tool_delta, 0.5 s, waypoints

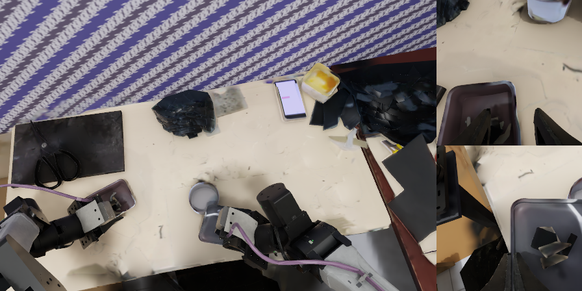R 25 757 97, -71 70 -1, 22 23 95, 2. L -250 810 179, 67 58 46, 47 15 -87, 35. Camera 875, 0 92 40, 100 0 0

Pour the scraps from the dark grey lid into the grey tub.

R529508514496488529498 L477504512504499500499
